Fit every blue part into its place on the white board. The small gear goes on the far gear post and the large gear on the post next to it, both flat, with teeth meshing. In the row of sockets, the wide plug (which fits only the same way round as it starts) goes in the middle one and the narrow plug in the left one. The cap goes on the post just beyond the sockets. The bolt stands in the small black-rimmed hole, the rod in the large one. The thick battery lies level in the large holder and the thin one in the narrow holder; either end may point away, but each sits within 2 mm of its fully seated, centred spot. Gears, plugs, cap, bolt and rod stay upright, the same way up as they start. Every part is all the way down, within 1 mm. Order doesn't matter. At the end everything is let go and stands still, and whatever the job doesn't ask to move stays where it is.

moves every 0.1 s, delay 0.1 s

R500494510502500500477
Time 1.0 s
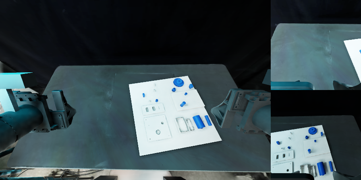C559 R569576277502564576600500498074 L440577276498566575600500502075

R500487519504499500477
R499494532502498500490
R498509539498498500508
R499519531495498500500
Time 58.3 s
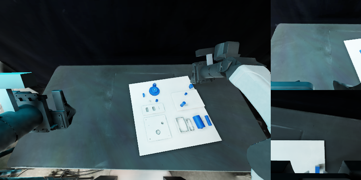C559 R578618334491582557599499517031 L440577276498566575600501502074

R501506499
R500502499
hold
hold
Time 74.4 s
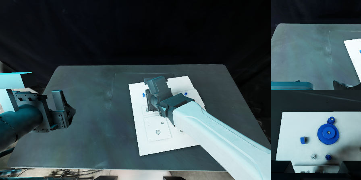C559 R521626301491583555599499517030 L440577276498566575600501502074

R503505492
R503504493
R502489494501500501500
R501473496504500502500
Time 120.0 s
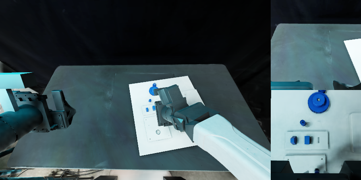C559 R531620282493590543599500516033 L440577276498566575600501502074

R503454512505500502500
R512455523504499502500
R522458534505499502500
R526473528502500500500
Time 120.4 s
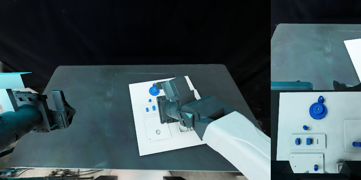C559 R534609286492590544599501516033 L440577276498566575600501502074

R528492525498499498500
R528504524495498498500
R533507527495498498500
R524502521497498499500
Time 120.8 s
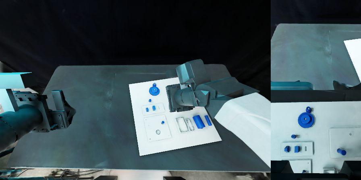C559 R544609293495592539599499515033 L440577276498566575600501502074

R524498523
R523496523500497500500
R526497525
R520499517
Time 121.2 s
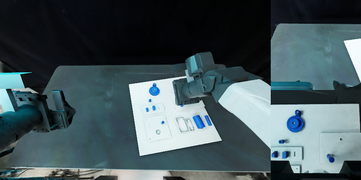C559 R551609299495592538599499516033 L440577276498566575600501502074

R516503513499499500500
R513505511498498500500
R514506512
R515506511
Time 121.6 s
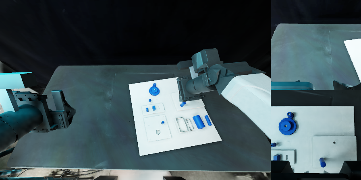C559 R556611302495593536599499517033 L440577276498566575600501502074

R511503508
R506503506499500500500
R503504505
R503506503
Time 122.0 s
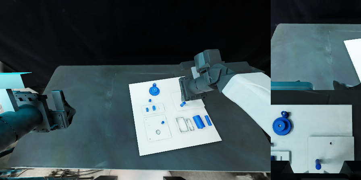C559 R558612303496594535599498517033 L440577276498566575600501502074

R504508502499500500500
R504510501498500500500
R504511499
R504511499
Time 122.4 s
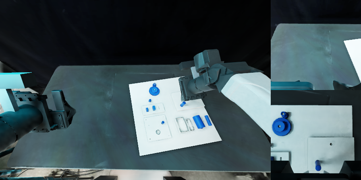C559 R558613303496594535599498517033 L440577276498566575600501502074

R504510499
R504509499
R504509499
R504509499
R503508499
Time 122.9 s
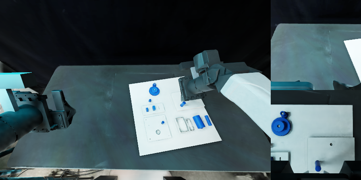C559 R558614303496594534599498517033 L440577276498566575600501502074

R502505499
R501502499
hold
hold
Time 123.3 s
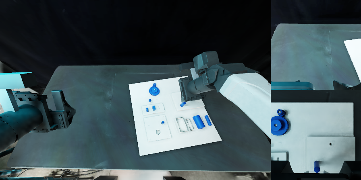C559 R559615303496594533599499517033 L440577276498566575600501502074

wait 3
R501506500498500500500
R502513501495500500500
R501512501496500500500
R501510502497500500500
R500503505
R499502505501500500500
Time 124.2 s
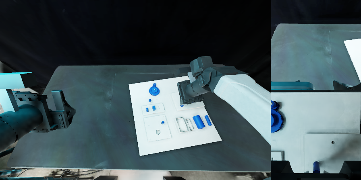C559 R560621302496596527599499517033 L440577276498566575600501502074

R499504505500500500500
R500507503
R500508503
R499506504
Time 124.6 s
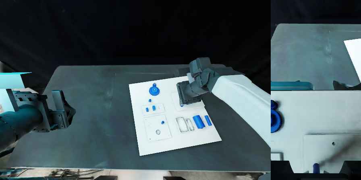C559 R560624303496596527599500517033 L440577276498566575600501502074

R500505501
R500505499
R500504499
R500502500
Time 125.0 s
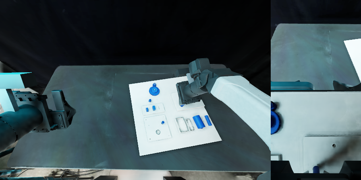C559 R560625303496596528599499517033 L440577276498566575600501502074

hold
hold
hold
hold
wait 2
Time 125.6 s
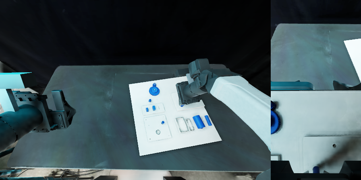C559 R560625303496596527599499517033 L440577276498566575600501502074

hold
hold
R499499500499500500473
R499499500499500500473
R500499501500500500489
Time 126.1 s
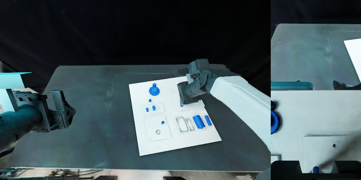C559 R559625303496596527599500517013 L440577276498566575600501502074

R500499501500500500494
R500499501500500500494
R500499501500500500494
R500499501
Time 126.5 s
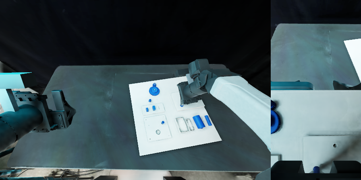C559 R559625303496596526599500517013 L440577276498566575600501502074

R500499501
R500484503504500500490
R500469504508500500490
R500465504508500500490
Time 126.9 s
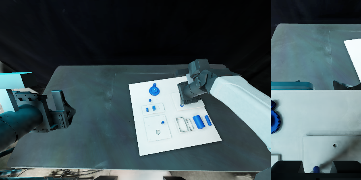C559 R559625303496596526599500517013 L440577276498566575600501502074

R500462504509500500490
R495448504511500500490
R490437504513500501490
R481443494512500501490
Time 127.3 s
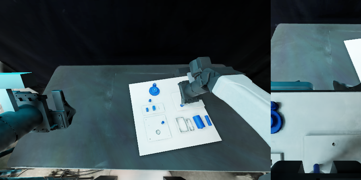C559 R559620302495596527599500517013 L440577276498566575600501502074

R473455485510501501490
R467469474506500501490
R465486465
R467495463501502501490
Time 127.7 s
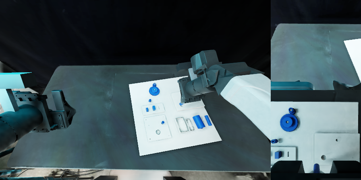C559 R551611297493594533598501519013 L440577276498566575600501502074

R469496463500503500490
R477492473502503500490
R476489475504503501490
R474488473505503501490
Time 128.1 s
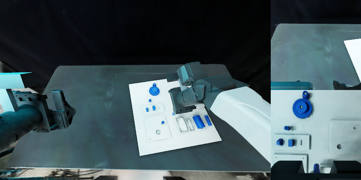C559 R543613287493595529598501519013 L440577276498566575600501502074

R470488468504503501490
R466490467504503501490
R468493468505503501490
R474494472504504501490
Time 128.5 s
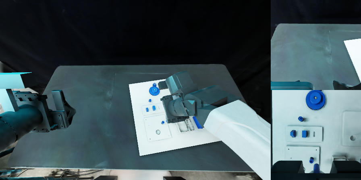C559 R533613277493595529598501520013 L440577276498566575600501502074

R481499477503504501490
R486502483503504501490
R490504485503504500490
R491503487503503500490
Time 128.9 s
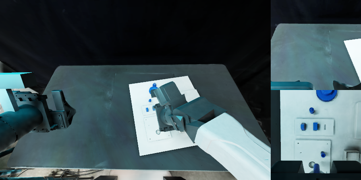C559 R527617271494596528598501518013 L440577276498566575600501502074

R494499491504502500490
R497499493503502500490
R499500494503502500490
R499502494
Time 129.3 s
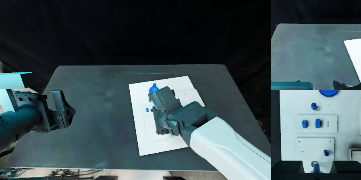C559 R526618270494596528598501517013 L440577276498566575600501502074

R499503494502501500490
R499504494
R498504494
R499503493
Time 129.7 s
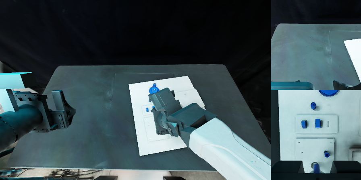C559 R526620270494596529599501517013 L440577276498566575600501502074

R499501493
R499500494
R498500494
R498500494
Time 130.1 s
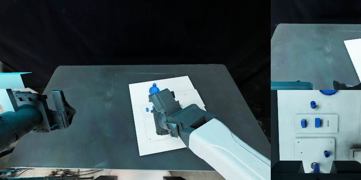C559 R526621270495596529599501517013 L440577276498566575600501502074

R499498495
R499495499
R500493501
R500493501
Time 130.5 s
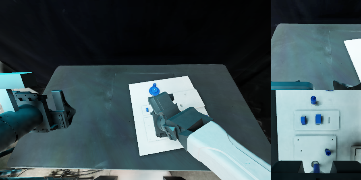C559 R526621269495596529599500516013 L440577276498566575600501502074

R500497500
R500500500
R500502499
hold
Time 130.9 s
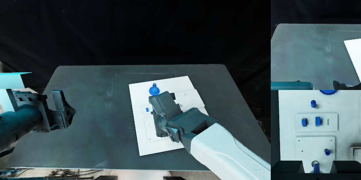C559 R526620269495595531599500516013 L440577276498566575600501502074

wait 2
R499504499498500499490
R498507499497500499490
R498507499497500499490
R498509499497500498490
R499511500497500498490
R499511500497500498490
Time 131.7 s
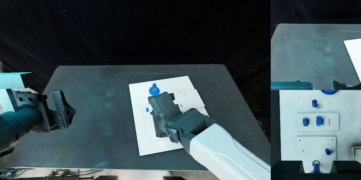C559 R525621268495595530599500517013 L440577276498566575600501502074

R500509500497500499490
R500508501
R500507501
R500507501
R500507501
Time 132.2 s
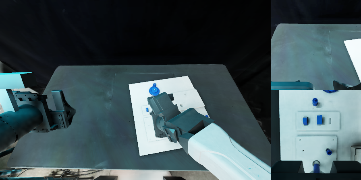C559 R525622268495596529599500517013 L440577276498566575600501502074

R500505501
R499502502
R499500502
R499500502
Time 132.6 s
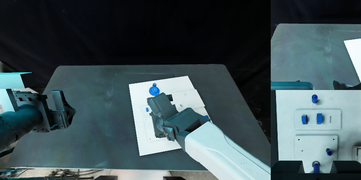C559 R525623268496596528599499517013 L440577276498566575600501502074

R499500502
R500500502
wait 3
R499501501
R500503501500500499490
R500504502
R500505504
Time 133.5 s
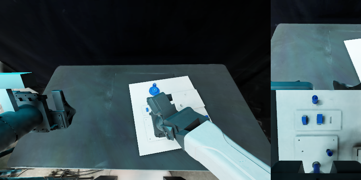C559 R525623268496596528599499517013 L440577276498566575600501502074

R499505502
R498500501
R499497501502500501490
R501497503
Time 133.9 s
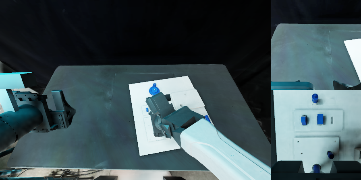C559 R525625269497596527599499517013 L440577276498566575600501502074

R500497502
R498497501
R498498501
R500498502
R500500502
R501501501500500500490
R500500501
R500499501
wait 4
R500499501501500500516
R500499501501500500516
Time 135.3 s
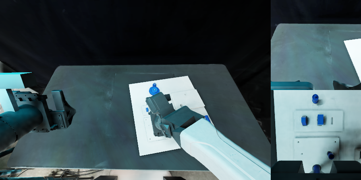C559 R525625269497596527599499517014 L440577276498566575600501502074

R500499501501500500515
hold
hold
hold
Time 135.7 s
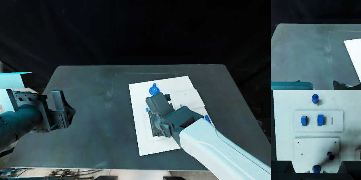C559 R525625269497596527599499517029 L440577276498566575600501502074

hold
R499483501505500503500
R499468502509500505500
R499460501510500506500
R500459500510500506500
R507462503508501504500
R513464508506501502500
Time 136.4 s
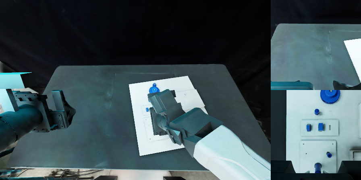C559 R524614271491593537599503517029 L440577276498566575600501502074

R526473510503501501500
R537480510502501500500
R540488504500500499500
R539491505499498499500
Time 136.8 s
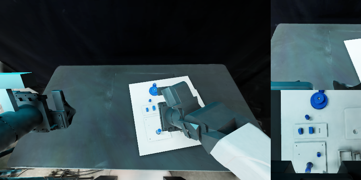C559 R534610274494593537599501513029 L440577276498566575600501502074

R539492507499498499500
R540492510499498499500
R540494511499498499500
R540499510497497499500
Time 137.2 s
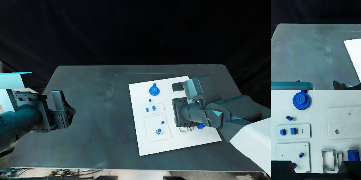C559 R548609278496593536599500511029 L440577276498566575600501502074

R540505507495497499500
R541507507494498498500
R541504507495498498500
R541500508497498499500
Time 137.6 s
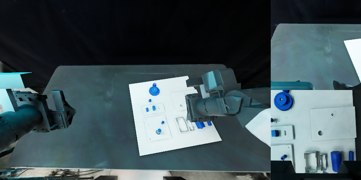C559 R561610281498595531599499510029 L440577276498566575600501502074

R542500508497498499500
R542501508497498499500
R540503507497497499500
R540508507497497499500
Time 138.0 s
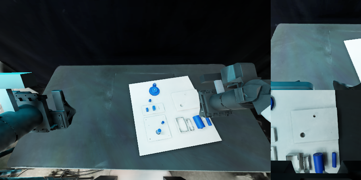C559 R576610284500596529600497509029 L440577276498566575600501502074

R537512506497497499500
R530513505497498500500
R520516501497498501500
R512517500498498501500
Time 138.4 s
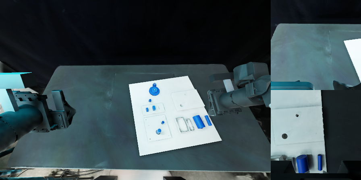C559 R586614286501597526599496509029 L440577276498566575600501502074

R508517499498498501500
R506518495497498501500
R504518492496499502500
R502519489495499502500
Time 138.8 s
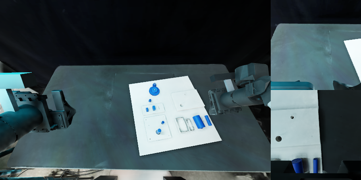C559 R588616288501596528599495511029 L440577276498566575600501502074

R500520487494500502500
R499522486494500502500
R499522486494500502500
R499521485493500502500
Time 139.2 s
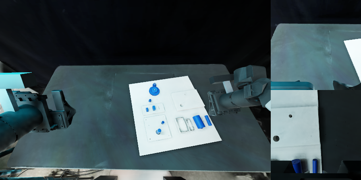C559 R588619287501596527599496511029 L440577276498566575600501502074

R499518487494500502500
R500515488495500502500
R500513489495500502500
R500512489495500502500
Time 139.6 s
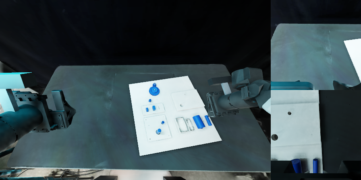C559 R588620287501597526599496512029 L440577276498566575600501502074

R500512489496500502500
R500512489496500502500
R500510491496500502500
R500506495
R499503497
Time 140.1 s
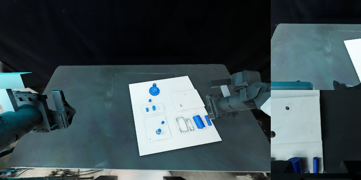C559 R589623285499597523599498511029 L440577276498566575600501502074

R499501498
hold
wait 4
R501504499498500500500
R501509499497500500500
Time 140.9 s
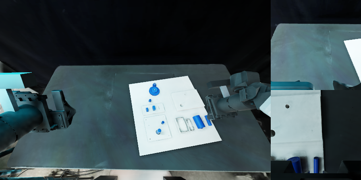C559 R588623284499598521599499512029 L440577276498566575600501502074

R501509500
R501508502498500500500
R502506502
R502507503499500500500
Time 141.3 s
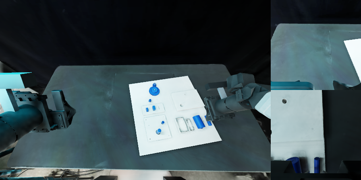C559 R588627283498598517599500512029 L440577276498566575600501502074

R502507503
R502506504
R502505505
R502506504
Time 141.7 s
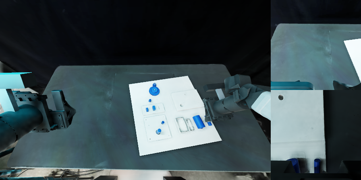C559 R588629283498599516599500512029 L440577276498566575600501502074

R501505503
R501504501
R501502502
R501501503
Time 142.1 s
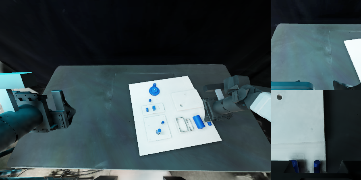C559 R588630283498599516599501512029 L440577276498566575600501502074

R502501503
R501501503
R501501502
hold
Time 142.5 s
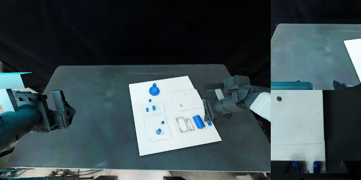C559 R588630283498599517599500512029 L440577276498566575600501502074

hold
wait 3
R501500500499500500476
R500500500499500500476
R501499501500500500491
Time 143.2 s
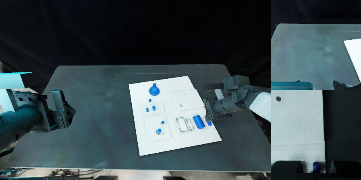C559 R588630284498599517599500512012 L440577276498566575600501502074

R501499501500500499494
R501499501500500499494
R501499501500500500494
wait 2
R501486503503500499490
R501473504507500498490
R503457510509500497490
